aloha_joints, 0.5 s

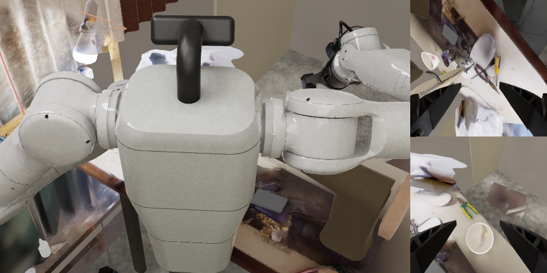R joints -32 -8 17 -111 96 43 -19, 461 -311 220, 55 14 -83, 26 -96 1, 89. L joints 92 -48 -57 -134 65 -21 -71, 295 61 140, 34 -37 -86, -21 87 -46, 90. Camera -574 -55 1093, 69 4 -72, 6 -100 0
[1.606, -0.838, -0.988, -2.341, 1.137, -0.364, -1.248, 1.00, -0.559, -0.139, 0.299, -1.936, 1.667, 0.747, -0.338, 0.99]

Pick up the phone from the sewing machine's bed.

[1.493, -0.678, -0.667, -2.346, 1.390, -0.678, -1.326, 1.00, -0.559, -0.139, 0.299, -1.936, 1.667, 0.747, -0.338, 0.99]
